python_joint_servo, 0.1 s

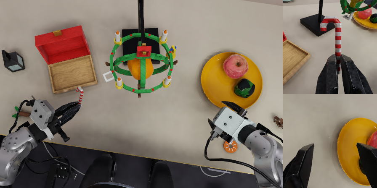R joints -18 -82 9 -14 37 22 43, 297 -197 112, 51 52 -68, 85 -41 33, 57. L joints 23 53 33 -38 -64 34 -28, 238 177 136, 75 -59 -29, -56 -81 19, 6. Camera 136 -17 828, 23 5 -97, 19 -98 0
right.servo_j([-0.312, -1.438, 0.156, -0.252, 0.649, 0.377, 0.750])
right.gripper.move(0.057)
left.servo_j([0.409, 0.919, 0.574, -0.658, -1.111, 0.586, -0.488])
left.gripper.move(0.006)

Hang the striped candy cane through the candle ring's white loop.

right.servo_j([-0.288, -1.542, 0.179, -0.244, 0.653, 0.463, 0.832])
right.gripper.move(0.058)
left.servo_j([0.281, 0.858, 0.459, -0.626, -1.039, 0.453, -0.555])
left.gripper.move(0.000)
